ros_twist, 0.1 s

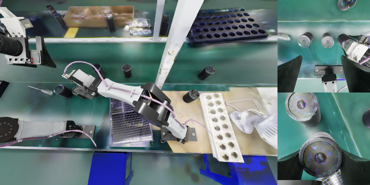R 244 232 85, 29 66 -69, 91 -41 -1, 65. L 277 353 297, 45 0 -89, -1 -100 0, 86. Camera 20 -79 618, 37 2 -93, 2 -100 -2

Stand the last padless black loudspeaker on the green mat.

right_twist: {linear: {x: -0.009, y: -0.012, z: -0.051}, angular: {x: -0.11, y: 0.02, z: 0.02}}
right_gripper: {position: 0.048}
left_twist: {linear: {x: 0.000, y: 0.000, z: 0.000}, angular: {x: 0.00, y: 0.00, z: 0.00}}
left_gripper: {position: 0.087}
